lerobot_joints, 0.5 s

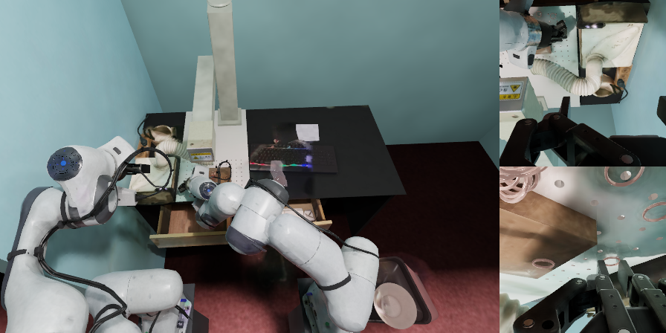R joints 63 57 -19 -100 0 198 22, 546 272 24, 57 41 -71, -59 81 0, 17. L joints 1 -64 7 -159 6 127 4, 354 360 425, 52 3 -85, 1 100 4, 88. Camera -139 -8 1150, 56 -2 -83, -4 -100 0
{"right_j1.pos": 63.3, "right_j2.pos": 56.8, "right_j3.pos": -18.7, "right_j4.pos": -99.7, "right_j5.pos": -0.2, "right_j6.pos": 197.6, "right_j7.pos": 22.1, "right_grip.pos": 19, "left_j1.pos": 1.1, "left_j2.pos": -64.0, "left_j3.pos": 7.2, "left_j4.pos": -159.4, "left_j5.pos": 6.1, "left_j6.pos": 127.2, "left_j7.pos": 4.4, "left_grip.pos": 100}

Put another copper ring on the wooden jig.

{"right_j1.pos": 70.4, "right_j2.pos": 52.0, "right_j3.pos": -26.5, "right_j4.pos": -115.5, "right_j5.pos": 6.4, "right_j6.pos": 209.5, "right_j7.pos": 23.9, "right_grip.pos": 0, "left_j1.pos": 1.1, "left_j2.pos": -64.0, "left_j3.pos": 7.2, "left_j4.pos": -159.4, "left_j5.pos": 6.1, "left_j6.pos": 127.2, "left_j7.pos": 4.4, "left_grip.pos": 100}
